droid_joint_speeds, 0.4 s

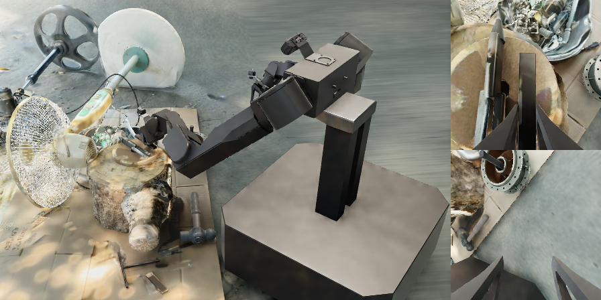R joints -24 48 27 -79 -82 -6 67, 568 -344 304, 27 48 -84, 1 -87 -49, 54. L joints 47 -16 -53 61 44 26 -52, 737 146 292, 57 -4 -82, -12 -99 -3, 19. Torso joints 328. Base. Camera -510 1279 1386, 50 -65 -56, -79 -61 0

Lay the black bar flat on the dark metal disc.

[0.00, 0.00, 0.00, 0.00, 0.00, 0.00, 0.00, 0.45, 0.02, 0.11, 0.00, -0.25, 0.02, -0.09, 0.13, 1.00, 0.000, 0.000, 0.000, 0.000]
